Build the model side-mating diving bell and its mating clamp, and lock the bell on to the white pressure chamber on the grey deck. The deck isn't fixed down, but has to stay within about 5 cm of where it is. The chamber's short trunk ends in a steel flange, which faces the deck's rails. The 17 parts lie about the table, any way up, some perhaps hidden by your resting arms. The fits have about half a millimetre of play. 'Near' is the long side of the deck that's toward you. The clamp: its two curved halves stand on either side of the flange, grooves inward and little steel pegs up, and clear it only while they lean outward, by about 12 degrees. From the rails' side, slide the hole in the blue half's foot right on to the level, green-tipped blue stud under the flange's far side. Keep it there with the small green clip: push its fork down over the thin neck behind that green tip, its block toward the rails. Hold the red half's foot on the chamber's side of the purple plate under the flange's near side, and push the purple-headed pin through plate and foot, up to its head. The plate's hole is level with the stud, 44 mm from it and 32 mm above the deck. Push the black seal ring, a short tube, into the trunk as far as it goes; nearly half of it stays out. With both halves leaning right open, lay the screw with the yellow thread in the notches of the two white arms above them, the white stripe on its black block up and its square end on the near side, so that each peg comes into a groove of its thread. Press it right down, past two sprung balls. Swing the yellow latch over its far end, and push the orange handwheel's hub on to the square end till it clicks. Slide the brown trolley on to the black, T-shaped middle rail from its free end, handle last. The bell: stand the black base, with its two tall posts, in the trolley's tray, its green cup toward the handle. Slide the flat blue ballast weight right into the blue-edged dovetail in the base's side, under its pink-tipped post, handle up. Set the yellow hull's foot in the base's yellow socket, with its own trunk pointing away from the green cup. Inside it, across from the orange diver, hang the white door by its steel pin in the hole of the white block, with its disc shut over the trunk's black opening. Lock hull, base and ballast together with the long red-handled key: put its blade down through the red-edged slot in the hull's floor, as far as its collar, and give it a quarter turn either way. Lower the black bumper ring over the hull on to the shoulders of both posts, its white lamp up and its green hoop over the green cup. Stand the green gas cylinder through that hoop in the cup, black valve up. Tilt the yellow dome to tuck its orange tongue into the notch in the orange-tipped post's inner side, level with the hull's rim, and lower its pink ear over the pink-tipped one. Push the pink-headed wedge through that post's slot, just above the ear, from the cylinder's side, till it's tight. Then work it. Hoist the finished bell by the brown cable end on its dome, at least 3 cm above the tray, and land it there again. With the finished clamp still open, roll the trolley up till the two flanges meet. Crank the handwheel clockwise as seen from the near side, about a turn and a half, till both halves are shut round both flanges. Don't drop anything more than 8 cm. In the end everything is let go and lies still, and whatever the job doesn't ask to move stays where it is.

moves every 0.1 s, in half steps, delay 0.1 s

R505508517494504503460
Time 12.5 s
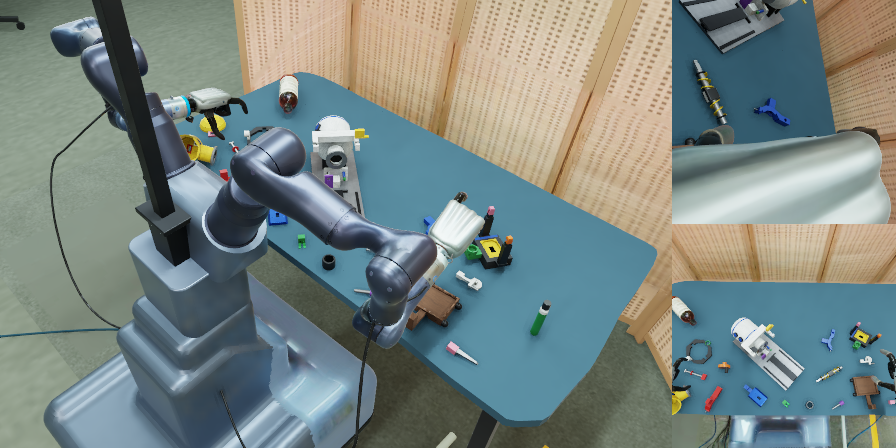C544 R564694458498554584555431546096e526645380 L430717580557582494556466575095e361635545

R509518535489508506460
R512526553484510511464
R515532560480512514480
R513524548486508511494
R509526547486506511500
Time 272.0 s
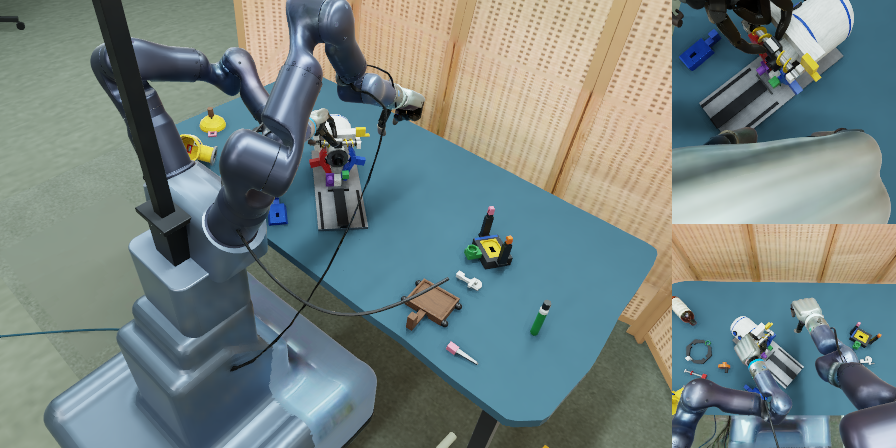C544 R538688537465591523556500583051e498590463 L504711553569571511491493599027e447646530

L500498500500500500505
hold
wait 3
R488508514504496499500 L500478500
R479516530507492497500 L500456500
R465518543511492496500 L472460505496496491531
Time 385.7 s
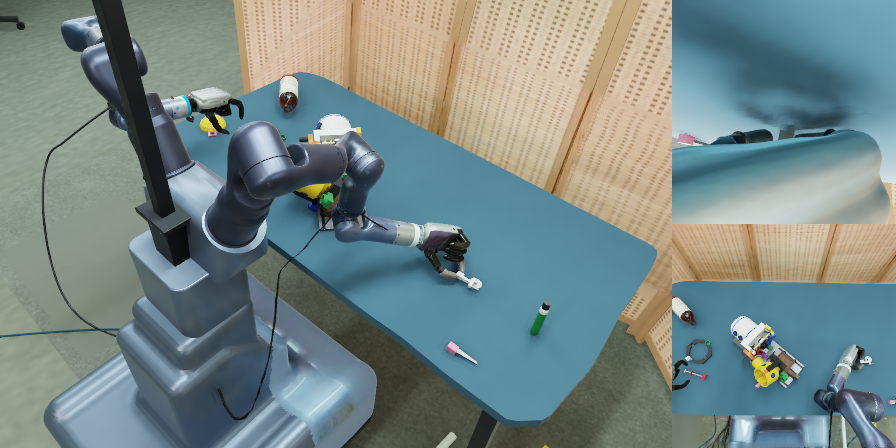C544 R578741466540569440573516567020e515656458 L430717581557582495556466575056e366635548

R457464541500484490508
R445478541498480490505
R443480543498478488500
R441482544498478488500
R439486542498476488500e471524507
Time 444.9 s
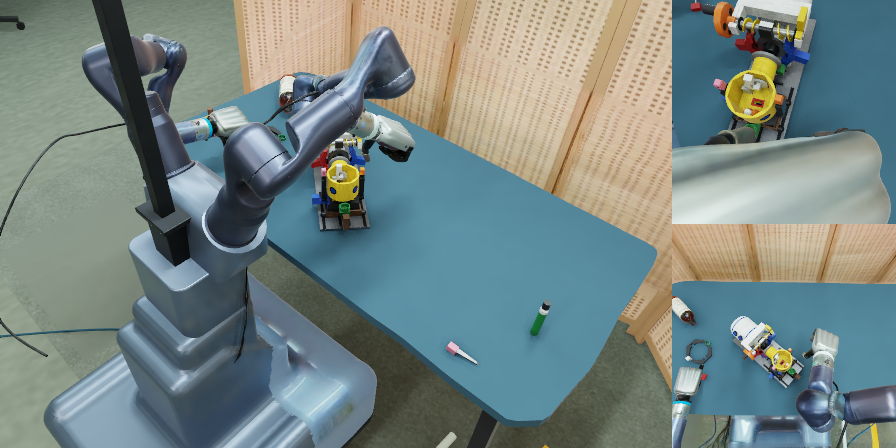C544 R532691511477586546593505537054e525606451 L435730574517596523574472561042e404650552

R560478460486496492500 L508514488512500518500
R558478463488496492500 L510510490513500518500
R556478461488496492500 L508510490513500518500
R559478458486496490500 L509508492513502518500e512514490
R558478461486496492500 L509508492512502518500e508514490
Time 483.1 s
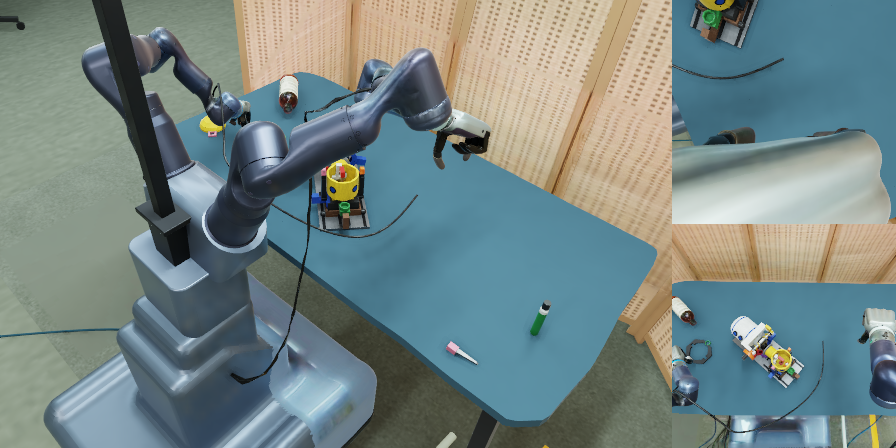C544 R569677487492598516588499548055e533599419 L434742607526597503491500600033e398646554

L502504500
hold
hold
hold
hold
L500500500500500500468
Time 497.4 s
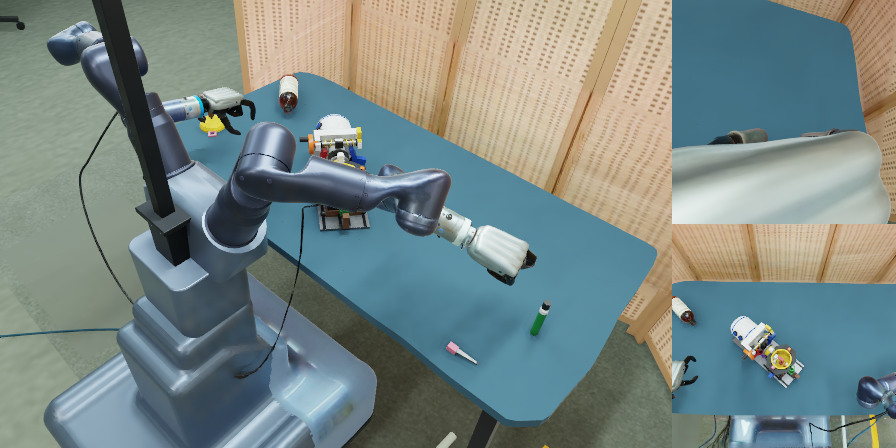C544 R597708439556569545576479439030e537645412 L437716578556583495557466575055e359638542

R514518467517532495500 L456508514499500496500
R514516467518532497500 L477504508
R515514469520534496500 L491504504
R513514473519534494500
R514514475517532495500
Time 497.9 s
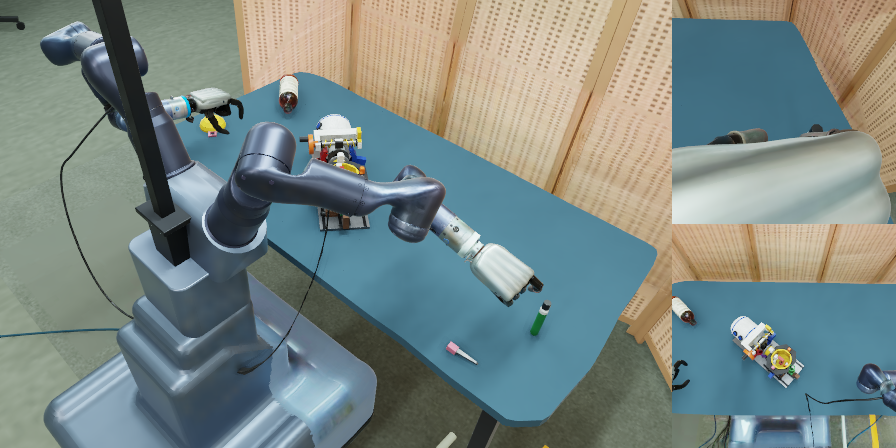C544 R601712429574558535549489414030e535652416 L430717581558581495556465575055e356637540

R514516475518530497500
R516516477517530495500
R510510490510518498500
R510514498508510499500
R513516495507512497500
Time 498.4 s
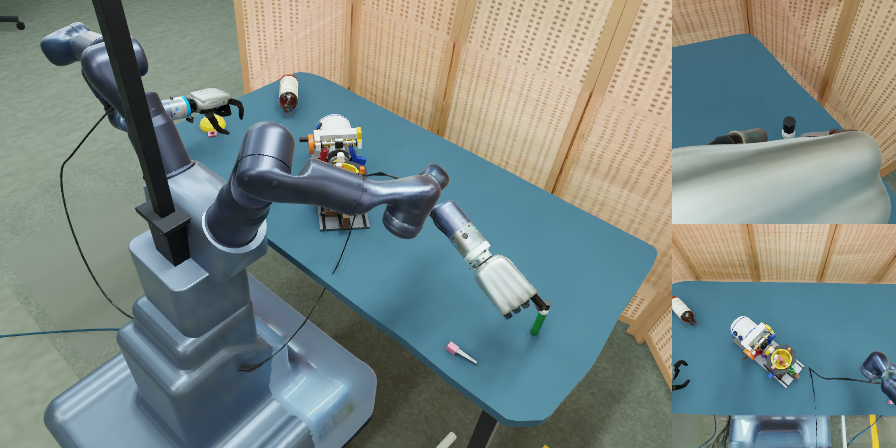C544 R605715424582552525531497405030e534654420 L430717581558581494556465575055e357637540

R511516496506510499500
R509512504504504499500
R509512506
R508512509
R509510506
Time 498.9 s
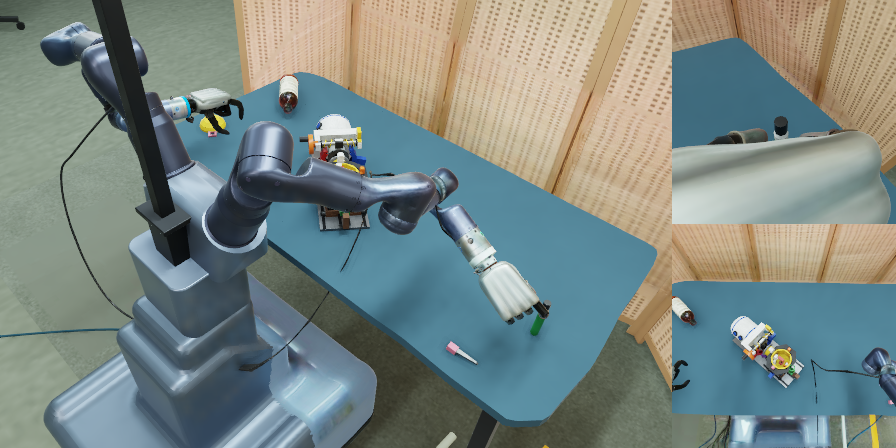C544 R607718423584550521525500403030e532656425 L430717581558581494556465575055e356637540

R509510504
R507508507
R503504507
R501500504
hold
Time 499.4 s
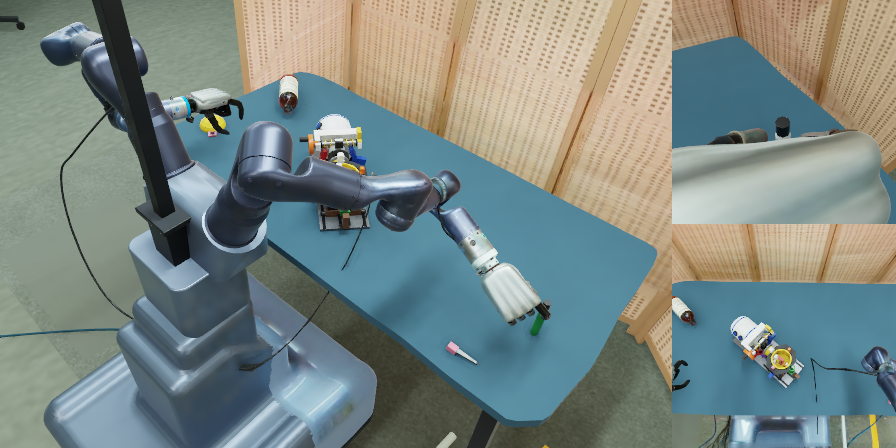C544 R609720423584550522525500403030e531657427 L430717581558581494556465575055e356637540

hold
hold
hold
R513504502
R521506504
R517508513
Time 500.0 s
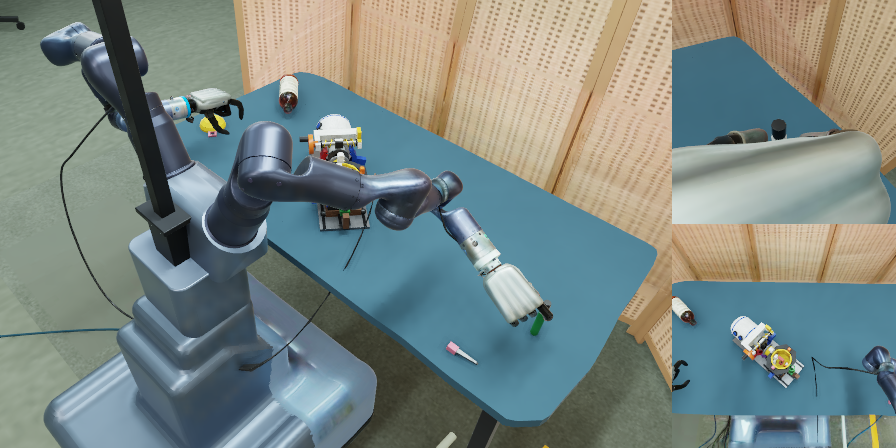C544 R611720423584550521525499403030e531657429 L430717581558581494556465575055e356637540

R510508512
R507508507
R507508507
R508510509
R506510511
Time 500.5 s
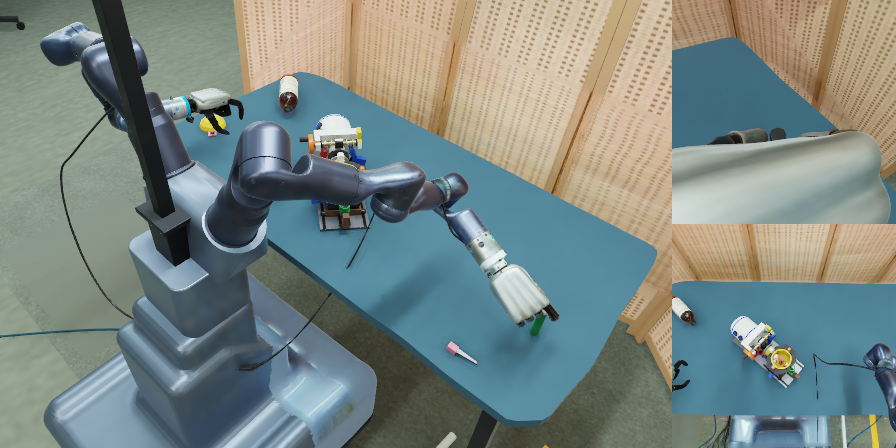C544 R614722423584550521525499403030e529658435 L430717581558581494556465575055e356637540

R506508511
R506508509
R506508509
R502508512502498500471
R500504510502498500471
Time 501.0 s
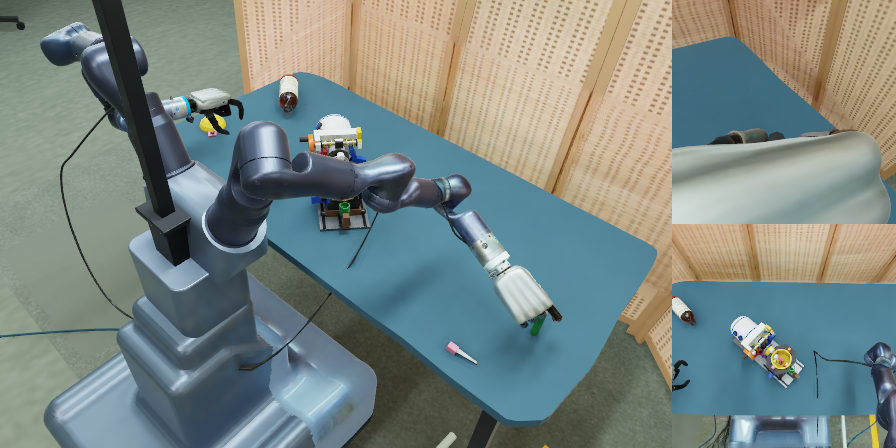C544 R616723424584550521525499403014e526659441 L430717581558581494556465575055e356637540

R499504506502500500491
R498504502502500500491
R499504504500500500491
R499504504
R499504504e503500493
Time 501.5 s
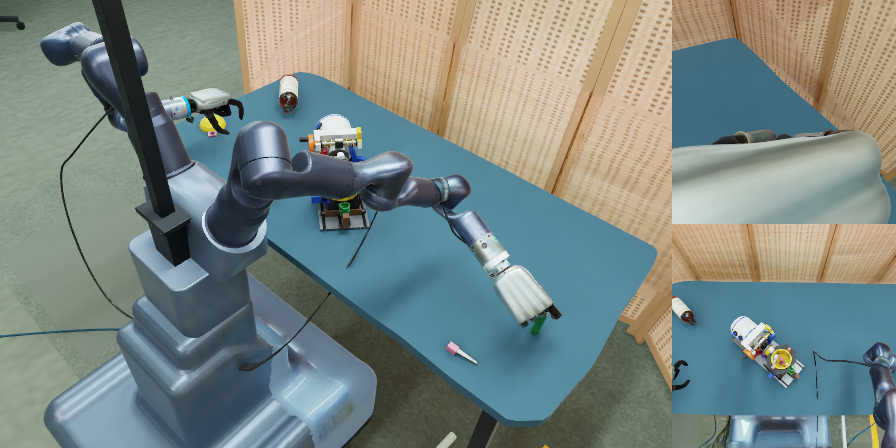C544 R616723425584550522525499403014e525659442 L430717581558581494556465575055e356637540

R499504504e506498489
R498502502e508500486
Re510498486
Re509498484
Re509498484
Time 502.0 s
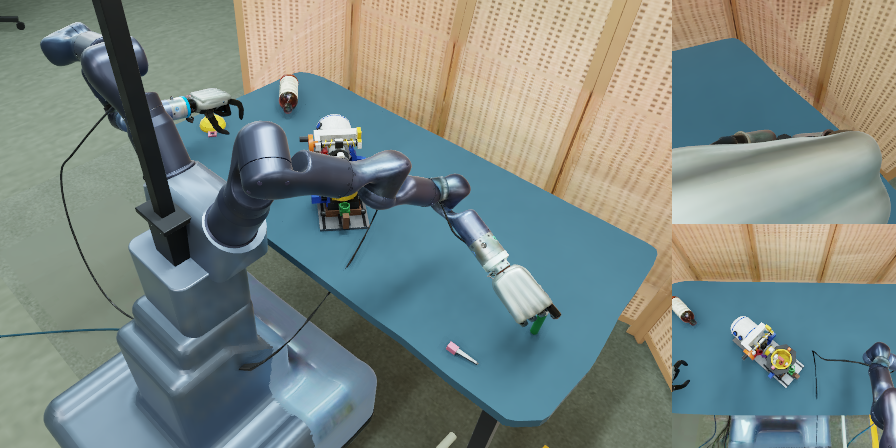C544 R616723425584549522525499403014e524659444 L430717581558581494556465575055e356637540

Re511498482
Re511498482
Re511498482
Re511498482
Re513498481
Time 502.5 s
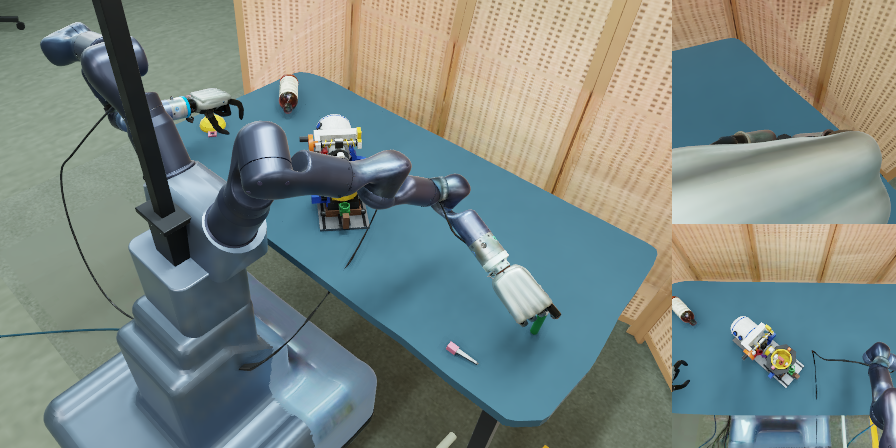C544 R616723425584549522525499403014e524659444 L430717581558581494556465575055e356637540

Re512498479
Re512498479
R494488503
R492480499
R488460492e550486397
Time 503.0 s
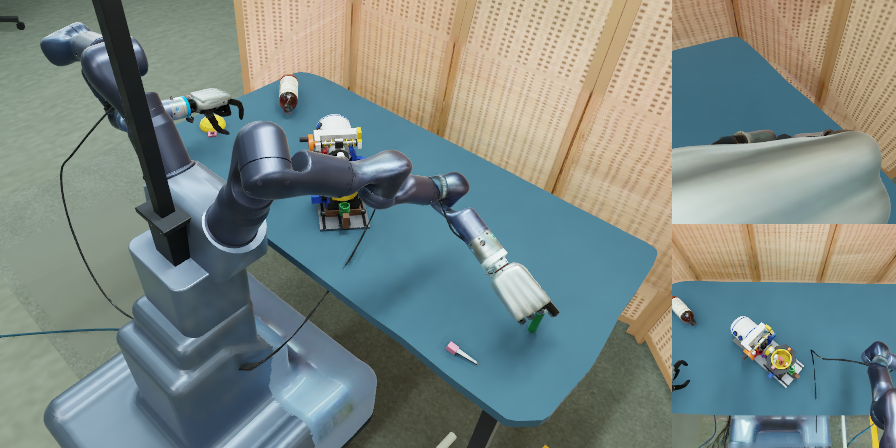C544 R615723428583550523526501404014e525658441 L430717581558581494556465575055e356637540

R470436479503496507491
R457424500511490514491
R452424507514488520491
R455428510516486519491
R455434521518486519491
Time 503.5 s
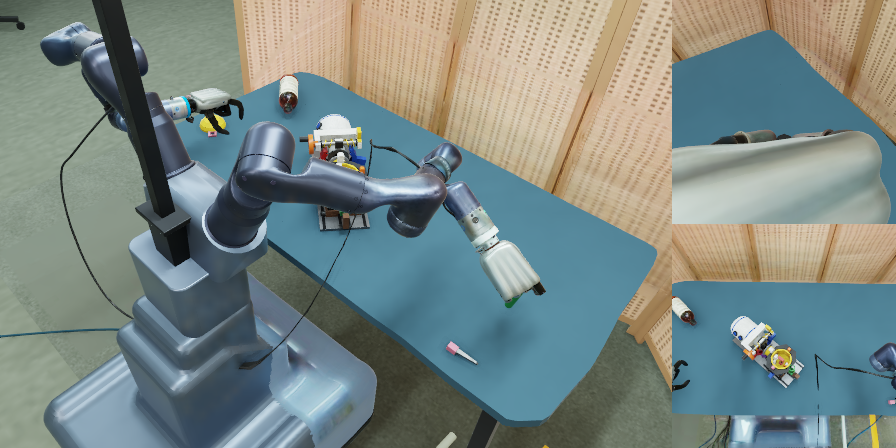C544 R602709434569560541538518409014e536649415 L430717581558581494556465575055e356637540

R455436521518486519491
R456436525518484521491
R454438525518484521491
R449438530518484519491
R443438533518484519491e503444471
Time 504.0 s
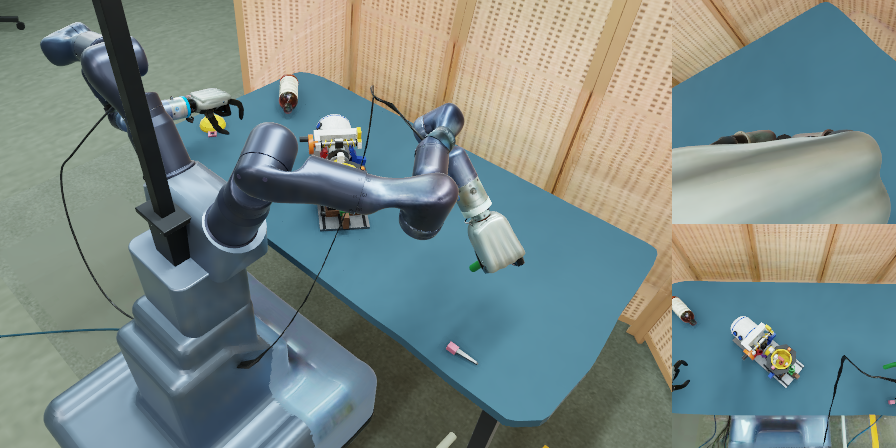C544 R588697443548564559546539420014e538639404 L430717581558581494556465575055e356637540

R449446530515486516491e502442477
R454454527510486512491
R456458525508488511491
R456460525508490509491
R454462529507488507491e499454494
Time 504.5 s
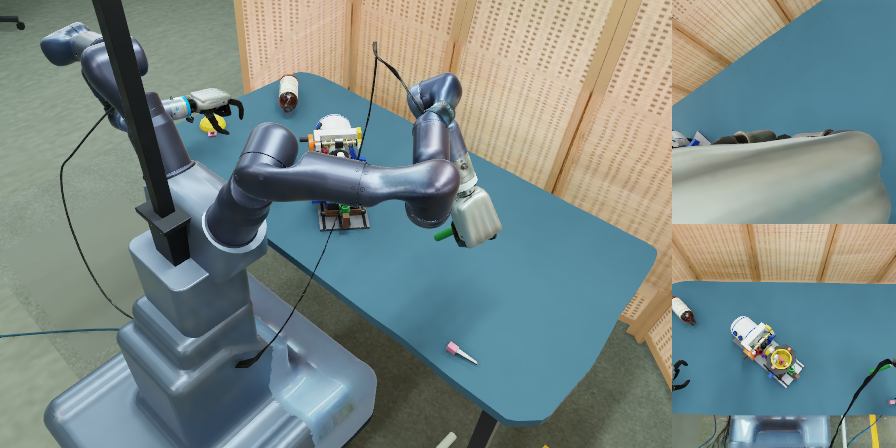C544 R573687452528563572549555433014e538629401 L430717581558581494556465575055e356637540

R454462529507488507491e497446494
R453464529505488505491
R453466531505488503491
R453468531504488501491e497458507
R451470530504490499491e496450509
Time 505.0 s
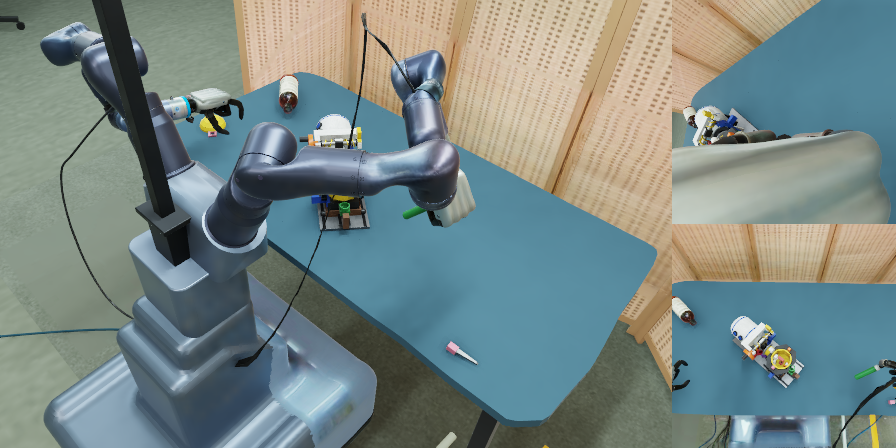C544 R558680460513561578552563442014e538621402 L430717581558581494556465575055e356637540

R449472530504490499491
R451474532502488500491
R451474533502488498491e495458527
R450476536503490495491e492450532
R450478536503490493491
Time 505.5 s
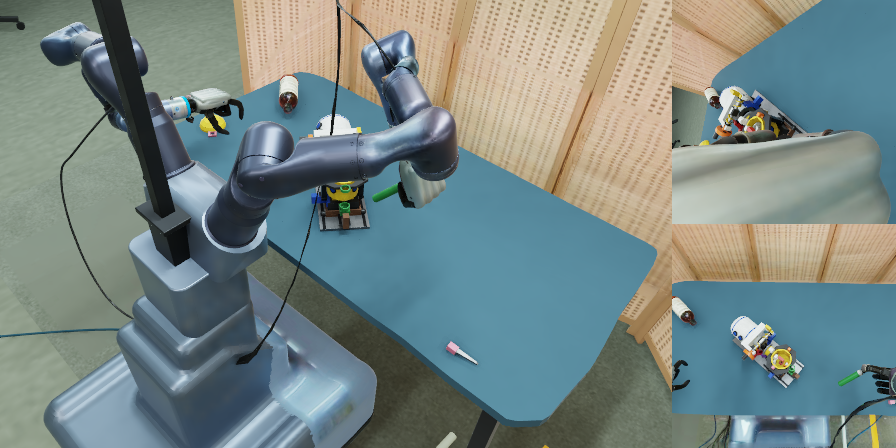C544 R542675469504559581556566449014e537612408 L430717581558581494556465575055e356637540

R452480539501490492491
R453484543500490488491
R452486546500488488491e482458566
R452492550501488482491e474454578
R457494555502492477491
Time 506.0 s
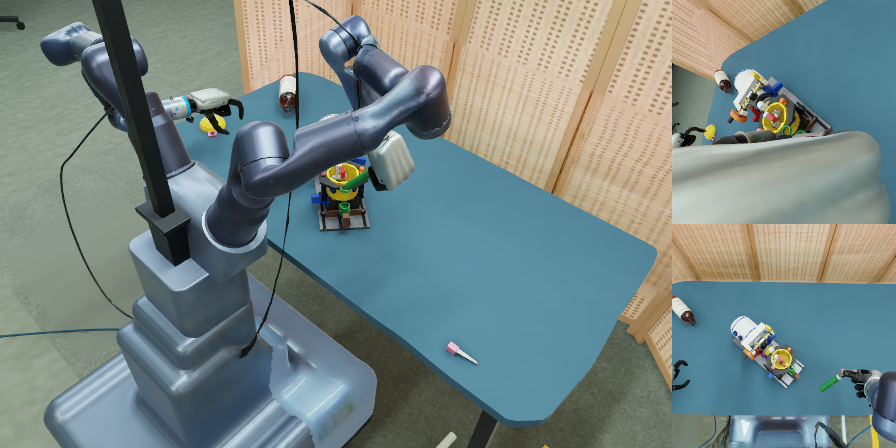C544 R527672480502559581565561454014e533604427 L430717581558581494556465575055e356637540

R457498555500490478491
R466504557498492470491
R469508565499494464491e423480620
R480504546502494475491e436472573
R486506547503494473491
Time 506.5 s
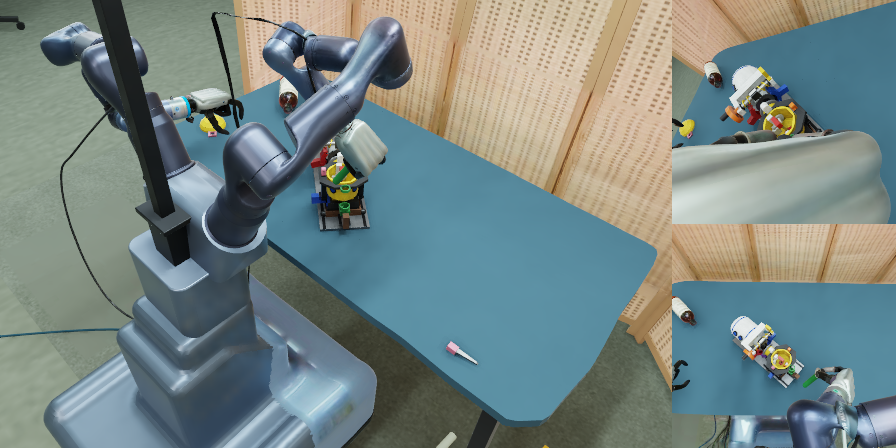C544 R517675491509560579578545457014e521601452 L430717581558581494556465575056e356637540

R488514555502498465491
R479520563501494461491
R485520560501496459491e384522578
R486520557501496459491e381522563
R486516554502496465491
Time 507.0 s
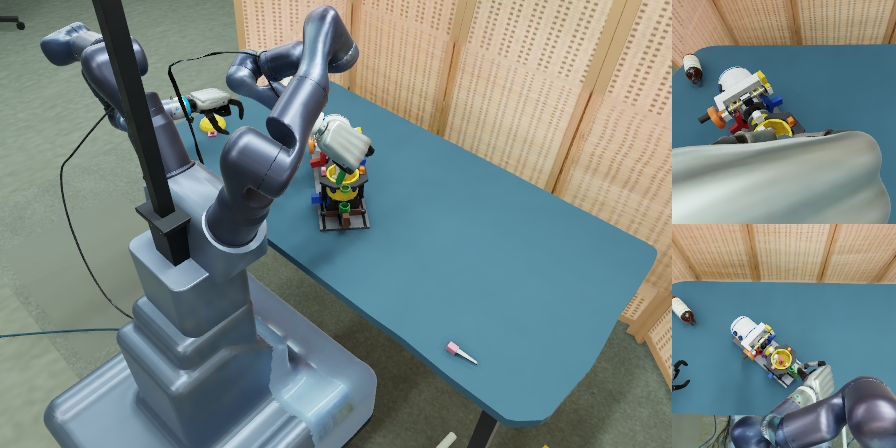C544 R513682503526557578588519457014e500606471 L430717581558581494556465575056e356637540

R489510539502496477491
R493508530503496483491
R497508527503496483491e445512512
R497510525503498485491e443508509
R496504521504498491491
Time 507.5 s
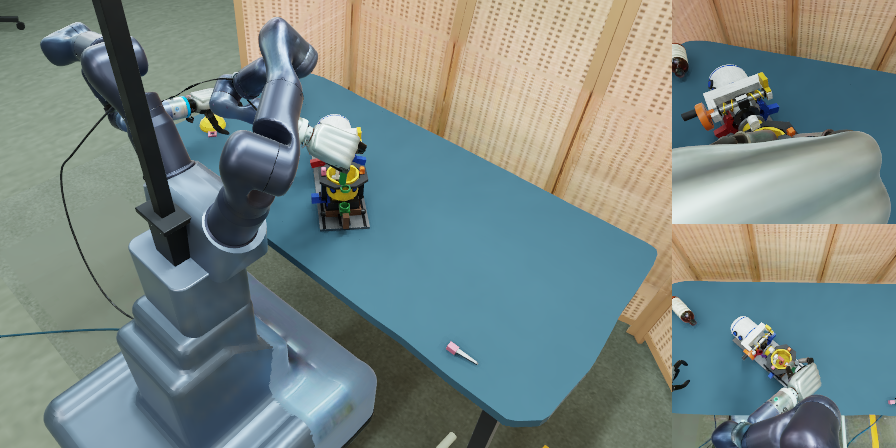C544 R511687510534551579591501459014e483613478 L430717581558581494556465575056e356637540

R499504514
R500504510
R500506510
R502506510e486500501
R504506509e484500501
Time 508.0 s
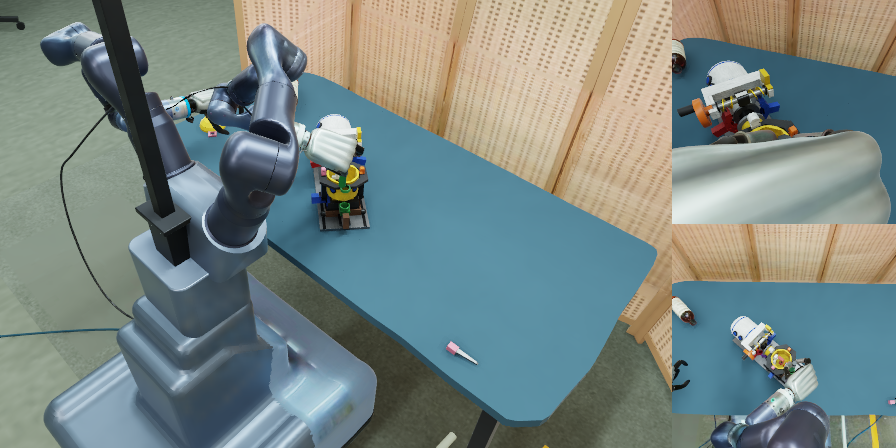C544 R510690511534551579592500460014e478615479 L430717581558581494556465575056e356637540

R500500510
R500496510
R502492510
R502492510
R501492508
R501490508
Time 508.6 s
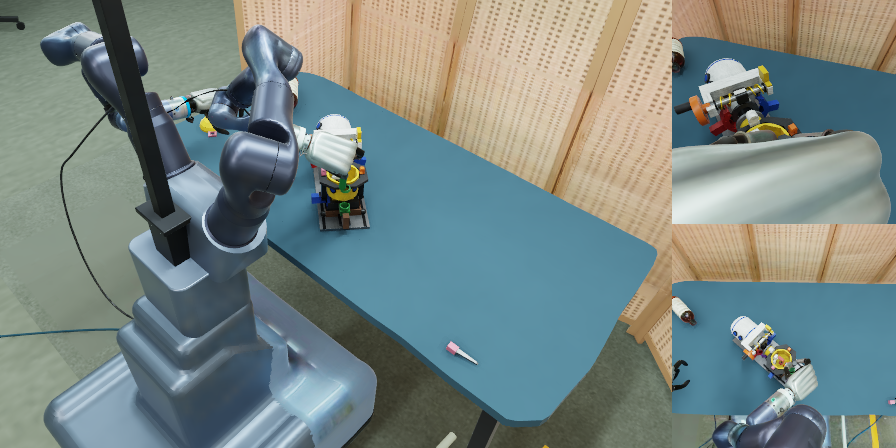C544 R510692511534551579592500460014e477615479 L430717581558581494556465575056e356637540

R501492506
R499496504
hold
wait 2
R500500502497500496491
R501500504495500493491
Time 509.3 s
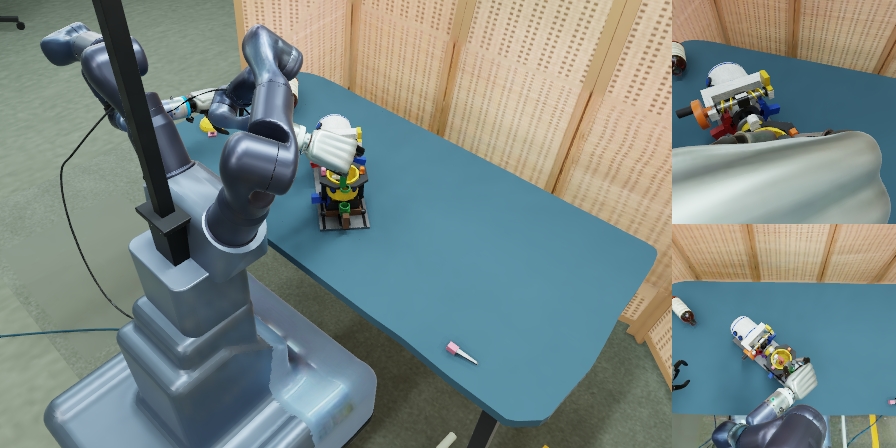C544 R510691512535550579592499460014e476616479 L430717581558581494556465575056e356637540

R501500504494500491491
R501500504496500491491
R501500504496500491491
R501500504494500491491
R500500502495500495491e482502499
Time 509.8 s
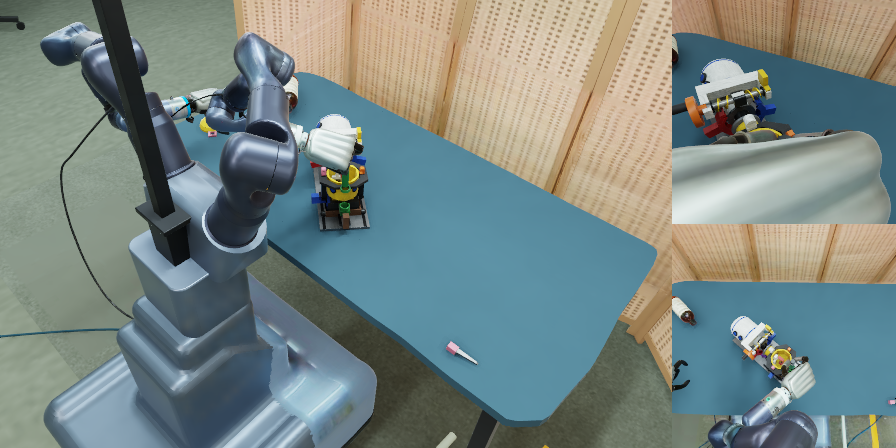C544 R510691513538550577591492460014e473619480 L430717581558581494556465575056e356637540

Re487496498
hold
hold
hold
hold
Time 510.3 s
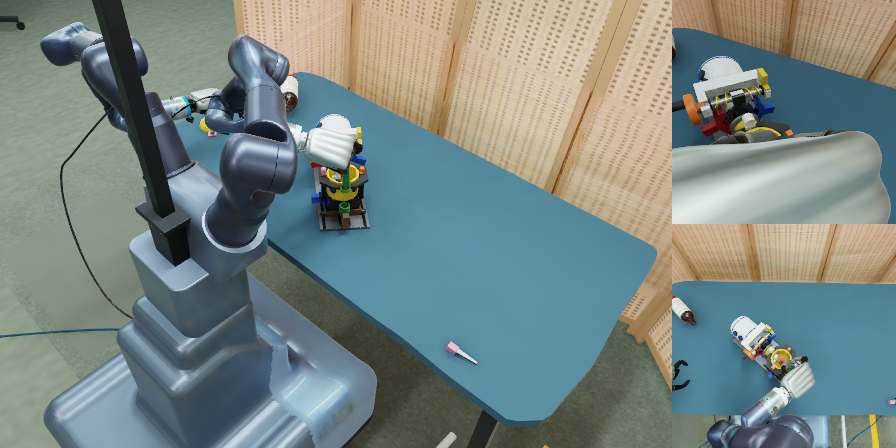C544 R510691513539551577591490460014e471619479 L430717581558581494556465575056e356637540

hold
R502500500502498502491
R502500500505494503491
R502504500
R502506500
R502508500
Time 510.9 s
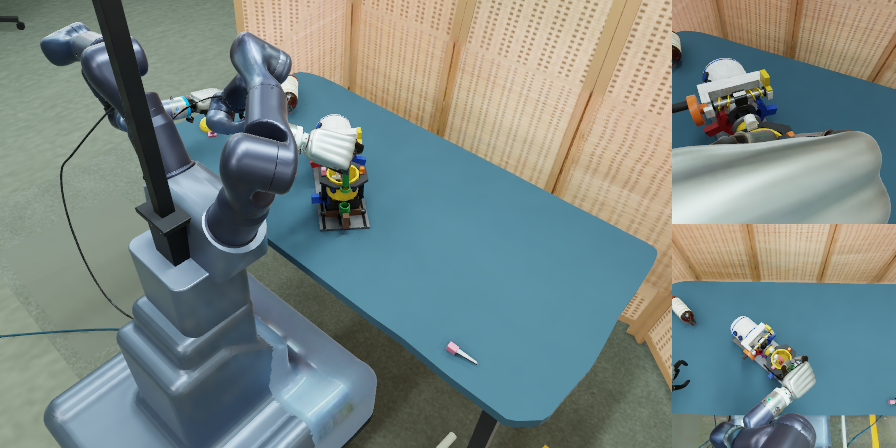C544 R511691514536550579592492462014e471618479 L430717581558581494556465575056e356637540

R502508500
R500508500
R500508498
R500508498
R502506500
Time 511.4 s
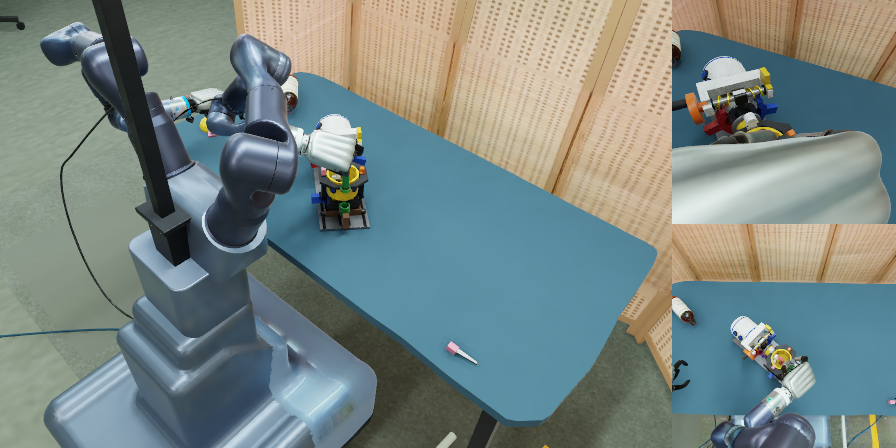C544 R511692514536550579592492462014e471619479 L430717581558581494556465575056e356637540

R502506500
R500508498e492500499
R500512498e490504500
R498516500
R500500500
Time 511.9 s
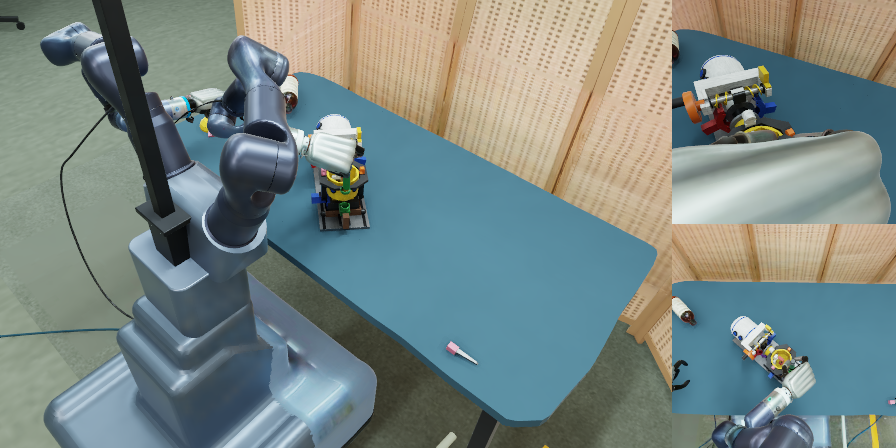C544 R511693514537549579592491462014e470619479 L430717581558581494556465575056e356637540

R500500500500500500491
hold
hold
hold
hold
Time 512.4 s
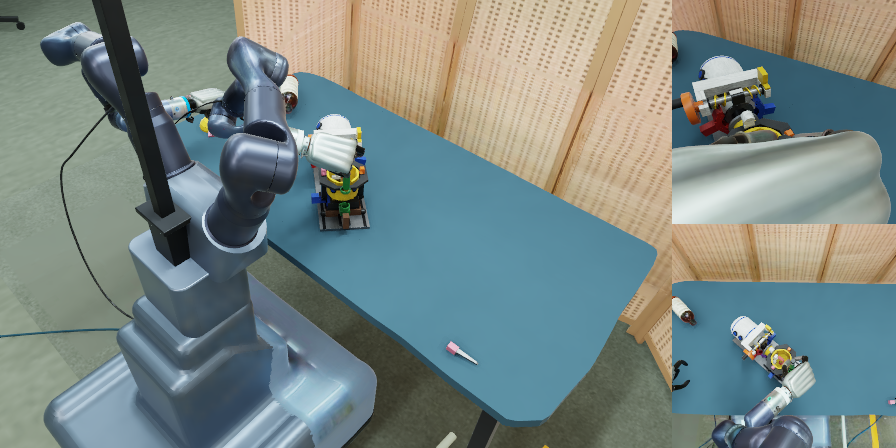C544 R511693514537549579592491462014e470620479 L430717581558581494556465575056e356637540

R500498500
R500496500
R498496498
R495498497
R495498497
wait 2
